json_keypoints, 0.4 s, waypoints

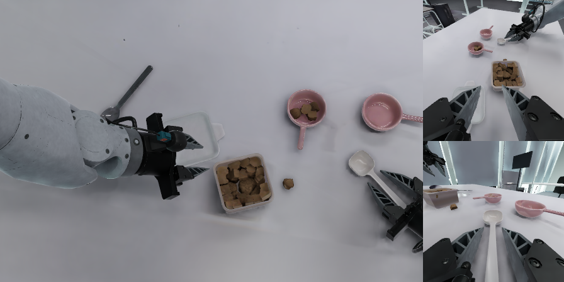R 401 -354 14, 66 70 -27, 73 -68 1, 33. L 382 -17 102, 23 -67 -71, -94 -33 1, 39. Camera 127 -64 978, 32 3 -95, 10 -99 0
{"right": {"points": [321.9, -438.1, 45.8, 381.7, -335.7, 13.5, 420.4, -371.9, 13.8]}, "left": {"points": [354.5, 63.8, 186.8, 354.4, -26.4, 102.4, 410.2, -6.7, 102.0]}}

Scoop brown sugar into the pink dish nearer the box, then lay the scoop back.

{"right": {"points": [327.6, -430.4, 120.6, 377.2, -331.7, 64.3, 422.8, -374.1, 64.5]}, "left": {"points": [354.2, 63.9, 186.6, 353.9, -26.5, 102.1, 410.3, -6.5, 101.8]}}
